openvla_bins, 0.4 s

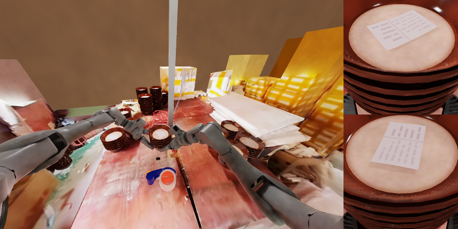R -40 225 710, -54 41 74, 62 -40 67, 120. L -138 205 735, 69 60 41, 6 51 -86, 120. Base. Camera 643, 0 -86 -51

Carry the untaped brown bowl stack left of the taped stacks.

128 128 128 128 128 128 253 128 128 128 128 128 128 252 128 130 120
